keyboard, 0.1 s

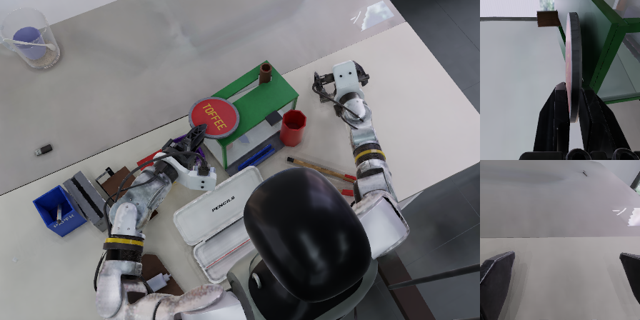R 225 936 620, -16 32 94, 95 -21 23, 81. L -72 814 400, 54 20 82, -11 98 -17, 6. Camera 968, 0 92 38, 100 0 0

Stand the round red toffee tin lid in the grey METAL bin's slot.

R> a1 r2 s1 x3 L> x6
